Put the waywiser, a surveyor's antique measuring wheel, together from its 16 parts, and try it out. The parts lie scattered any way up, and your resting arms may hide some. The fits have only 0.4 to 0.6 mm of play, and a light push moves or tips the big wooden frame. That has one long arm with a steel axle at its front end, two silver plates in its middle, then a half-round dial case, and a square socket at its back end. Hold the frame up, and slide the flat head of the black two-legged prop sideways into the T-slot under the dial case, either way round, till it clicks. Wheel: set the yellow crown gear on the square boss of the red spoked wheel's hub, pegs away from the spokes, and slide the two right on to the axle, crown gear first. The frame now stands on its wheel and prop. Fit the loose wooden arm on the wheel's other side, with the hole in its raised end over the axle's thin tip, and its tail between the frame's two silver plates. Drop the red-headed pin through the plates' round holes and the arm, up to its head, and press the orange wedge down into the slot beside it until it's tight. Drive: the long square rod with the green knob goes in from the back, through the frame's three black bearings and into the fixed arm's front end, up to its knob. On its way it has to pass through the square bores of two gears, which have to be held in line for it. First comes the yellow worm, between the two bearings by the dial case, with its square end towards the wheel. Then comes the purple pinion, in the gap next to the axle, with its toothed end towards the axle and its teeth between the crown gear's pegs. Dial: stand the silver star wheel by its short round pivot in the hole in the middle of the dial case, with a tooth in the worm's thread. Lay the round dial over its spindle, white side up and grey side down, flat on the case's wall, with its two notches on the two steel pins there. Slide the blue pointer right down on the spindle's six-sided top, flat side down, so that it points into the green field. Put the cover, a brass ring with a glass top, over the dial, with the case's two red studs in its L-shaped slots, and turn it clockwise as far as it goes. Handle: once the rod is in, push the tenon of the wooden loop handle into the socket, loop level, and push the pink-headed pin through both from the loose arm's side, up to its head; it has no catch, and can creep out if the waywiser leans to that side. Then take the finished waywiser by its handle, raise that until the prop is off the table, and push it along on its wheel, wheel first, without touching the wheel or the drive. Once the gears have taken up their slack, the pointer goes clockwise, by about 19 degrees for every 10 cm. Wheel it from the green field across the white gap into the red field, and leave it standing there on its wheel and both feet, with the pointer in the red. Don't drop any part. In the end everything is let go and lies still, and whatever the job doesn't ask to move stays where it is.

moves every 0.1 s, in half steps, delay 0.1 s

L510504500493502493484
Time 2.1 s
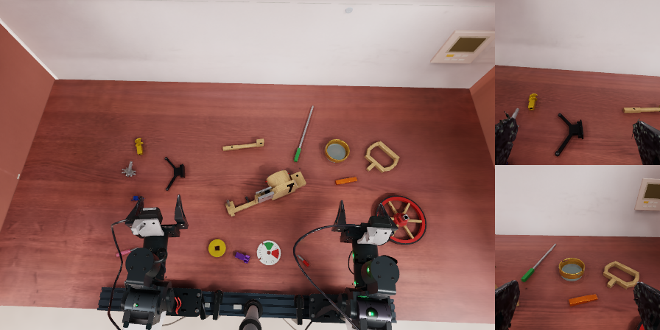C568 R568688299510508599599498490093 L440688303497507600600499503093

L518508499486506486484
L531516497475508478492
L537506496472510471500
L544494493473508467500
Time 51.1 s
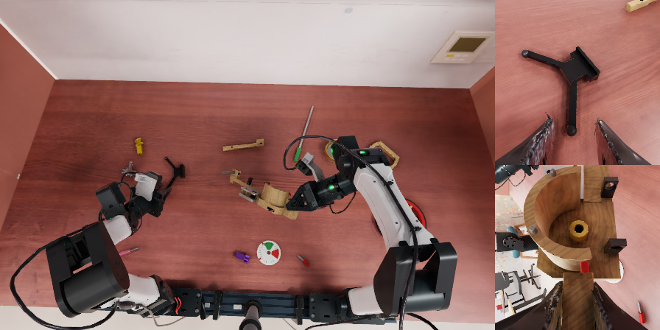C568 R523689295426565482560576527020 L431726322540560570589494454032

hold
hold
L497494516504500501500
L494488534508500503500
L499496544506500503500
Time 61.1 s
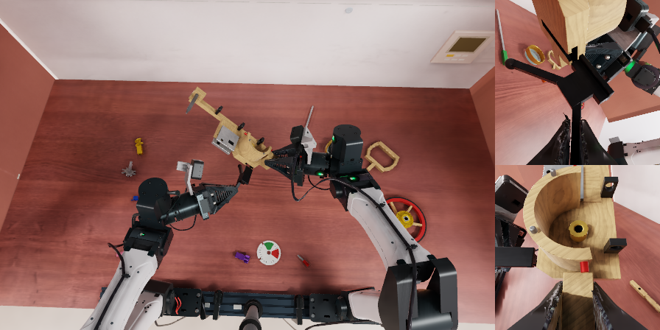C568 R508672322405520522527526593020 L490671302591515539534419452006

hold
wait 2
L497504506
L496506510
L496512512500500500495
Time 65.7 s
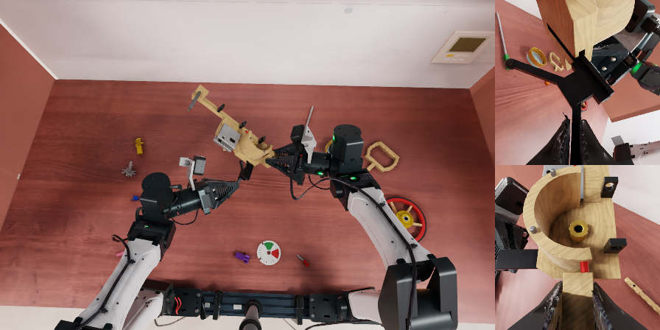C568 R509673323406521526531526592020 L491674306592514537533420449007

R492494487499492504490 L508494528
R490496484497492504490 L504496523
R489494482497490504490 L505494521
R489496482497490504490 L503494519
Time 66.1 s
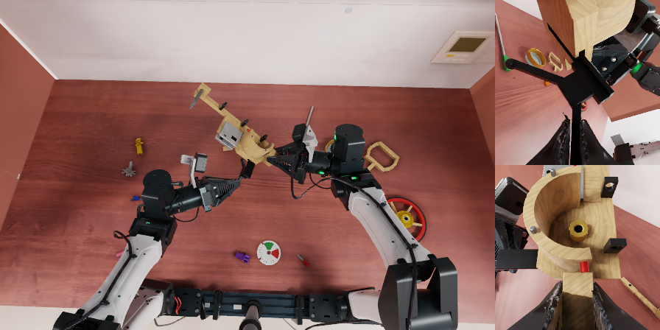C568 R510673324406521527532525591020 L491674307592514536532421449007

R489494482497490504490 L503494521
R489494482497490504490 L503494521
R490494484499490504490 L503494519
R488494484499490504490 L503494521
R488494484499490504490 L503494521
R488494484499490504490 L503494521
R488494484499490504490 L503494521
R488494484499490504490 L503494521
R489494482499490504490 L503494521
R488494484499490504490 L503494521
R488494484499490504490 L500494512
R488494484499490504490 L499494506498496500495
R488494484499490504490 L499494506
R490494484499492504490 L498496502
R493498491 L496500497
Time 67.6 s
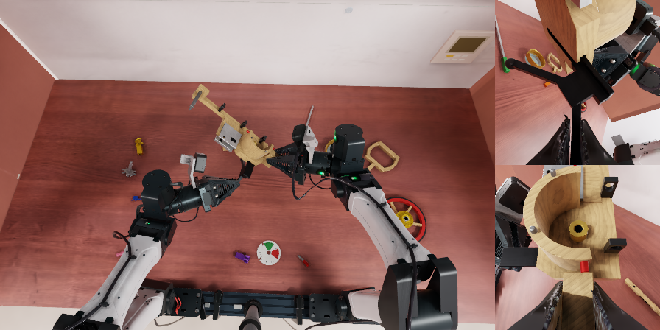C568 R508672321404519521526527593020 L491673307592513537533421448007

R503504505 L497502493496500501494
R505504507 L495500491
R505506507500506498490 L496498487496498501494
R507504509500506498490 L496498487
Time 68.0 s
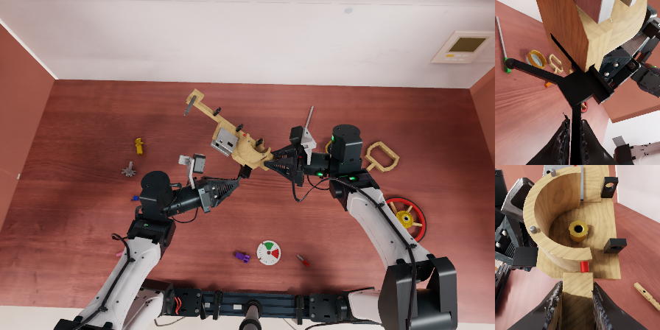C568 R507671320404518519524527593020 L490673306591514538534421449007

R508506511501508496490 L498498489
R510508512499508496490 L499500492
R510508514501510496490 L501502494
R510506514501510496490 L501502494
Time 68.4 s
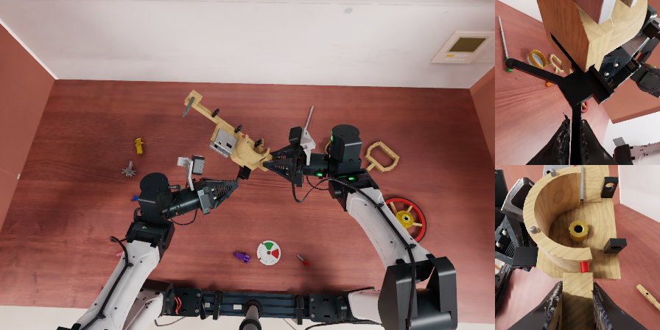C568 R507671320403518519523527594020 L490672306591514539534421449007

R510506514499508496490 L501500494
R510506514501508496490 L501500494
R506504511501508496490 L501500494
R507500509502506498490 L503498496
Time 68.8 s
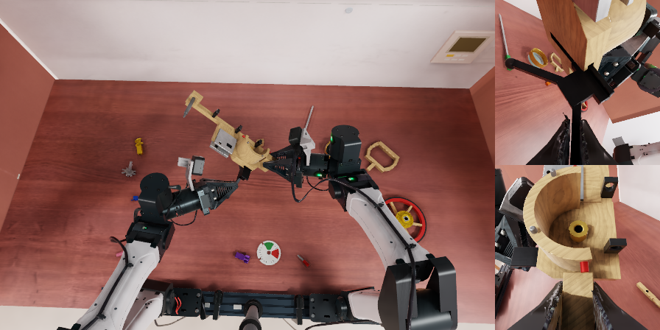C568 R507672320404519519524528593020 L490673305591515539534421450007

R505500507 L503496496
R504498503 L501496496
hold
hold
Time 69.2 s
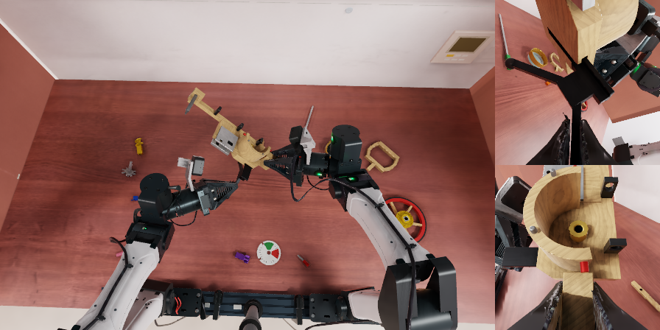C568 R507672322404520522527526593020 L490673305591515539534421450007

hold
hold
hold
hold
